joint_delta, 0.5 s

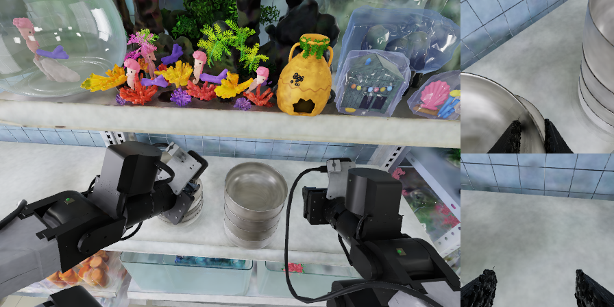R joints 2 22 16 -24 2 1, 237 -229 131, 86 -1 -51, -1 -100 0, 58. L joints -36 48 28 -13 -1 12, 243 56 156, 68 -48 -55, -66 -73 -19, 20. Camera -83 -4 555, 73 -5 -68, -5 -100 2

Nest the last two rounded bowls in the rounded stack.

R500500502500500500501 L485527503565460390480
